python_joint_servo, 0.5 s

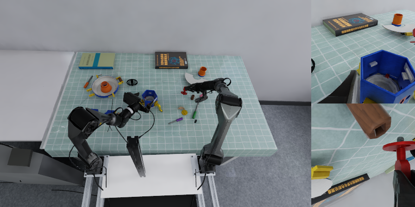R joints -14 122 -80 63 57 102, 465 -240 85, 35 71 -61, -56 68 47, 10. L joints -40 100 -32 -4 -50 2, 349 41 136, 78 -56 -27, -58 -81 0, 99. Camera -194 -8 968, 52 -2 -85, -1 -100 2
right.servo_j([-0.240, 2.134, -1.397, 1.098, 0.991, 1.783])
right.gripper.move(0.010)
left.servo_j([-0.703, 1.748, -0.554, -0.066, -0.870, 0.034])
left.gripper.move(0.099)

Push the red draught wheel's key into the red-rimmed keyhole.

right.servo_j([-0.240, 2.112, -1.390, 1.091, 0.998, 1.775])
right.gripper.move(0.000)
